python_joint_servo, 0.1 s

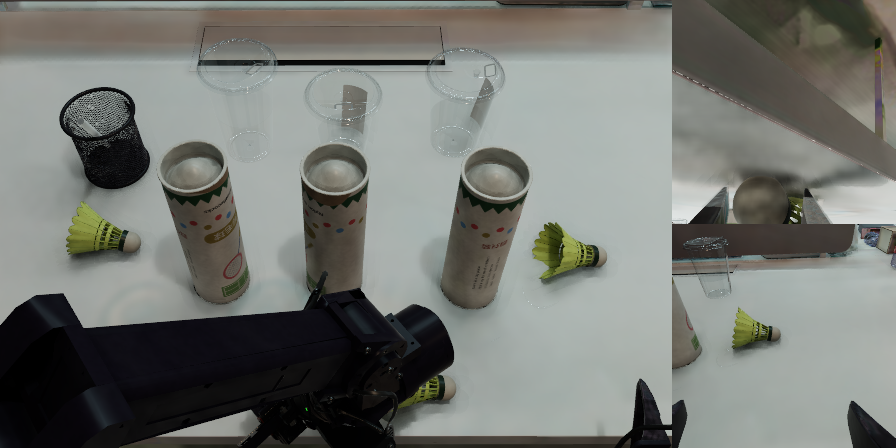R joints 0 1 0 -9 0 2, 241 -299 116, 98 1 -21, 1 -100 -5, 87. L joints -54 120 81 -55 -33 81, 293 69 14, 38 38 -84, -71 71 -1, 42. Camera -4 9 702, 59 1 -81, 1 -100 -1
right.servo_j([0.001, 0.022, -0.001, -0.158, 0.004, 0.032])
right.gripper.move(0.087)
left.servo_j([-0.936, 2.092, 1.415, -0.962, -0.581, 1.407])
left.gripper.move(0.042)

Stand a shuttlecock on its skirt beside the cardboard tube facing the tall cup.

left.gripper.move(0.036)
